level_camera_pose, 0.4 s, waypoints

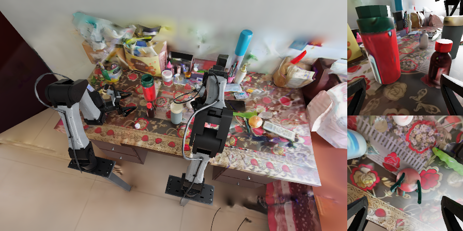R 152 676 458, -3 99 11, 92 -1 39, 95. L -232 728 553, 92 7 38, 38 3 -92, 97. Camera 809, 0 85 53, 100 0 0
R538669365497599511592499539095 L442682388592507538538503408097

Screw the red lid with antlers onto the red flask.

R543684361500600499590501543095 L444683400595503531531500405098
